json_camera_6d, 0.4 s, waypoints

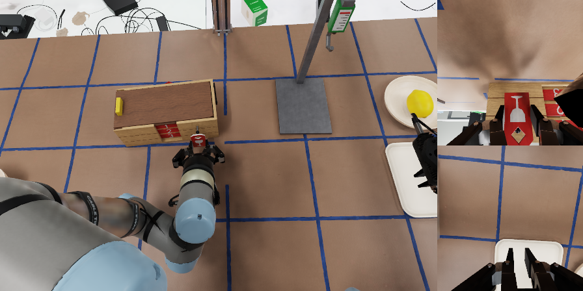R 453 76 623, 5 41 91, -9 -90 42, 19. L -55 -2 805, -4 -49 87, -99 10 1, 39. Camera 798, -5 -42 -91
{"right": {"position": [0.453, 0.076, 0.623], "rotation": [-0.994, 0.106, 0.003, -0.095, -0.904, 0.416], "gripper": 0.019}, "left": {"position": [-0.055, -0.002, 0.805], "rotation": [0.093, 0.863, 0.496, -0.995, 0.103, 0.007], "gripper": 0.039}}

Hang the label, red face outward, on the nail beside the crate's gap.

{"right": {"position": [0.453, 0.075, 0.623], "rotation": [-0.993, 0.114, 0.001, -0.104, -0.902, 0.419], "gripper": 0.018}, "left": {"position": [-0.057, -0.006, 0.810], "rotation": [0.091, 0.866, 0.491, -0.995, 0.103, 0.004], "gripper": 0.000}}
